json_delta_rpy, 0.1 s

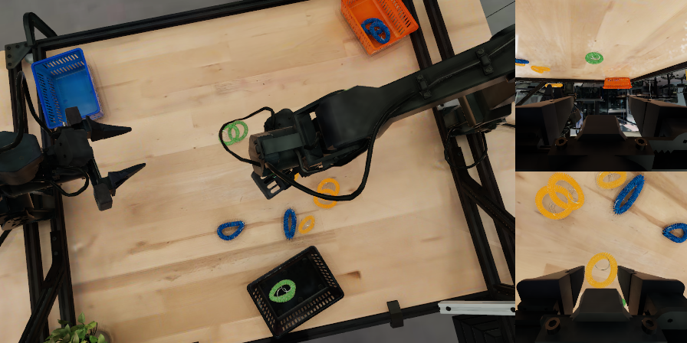R -40 -69 81, -5 19 -98, -40 89 19, 40. L 52 215 121, 19 -87 -46, 98 22 0, 68. Camera -130 9 714, 15 -2 -99, -20 -98 -1

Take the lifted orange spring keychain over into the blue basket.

{"right": {"position": {"x": 8.8, "y": 9.7, "z": 1.5}, "rotation": {"roll": 3.3, "pitch": 0.7, "yaw": -1.2}, "grip": 0.00}, "left": {"grip": 0.86}}
